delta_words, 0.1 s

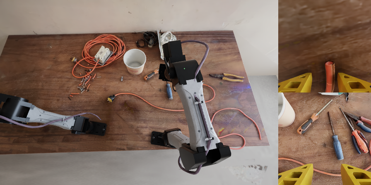R 136 572 305, 8 89 45, 99 -1 -15, 33. L -669 812 136, 0 100 0, 98 0 -21, 30. Camera 826, 0 94 35, 100 0 0

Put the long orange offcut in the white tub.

R right 0 tipaway 0 open 1 L right 6 down 5 near 1 ccw 1 tipright 1 close 1
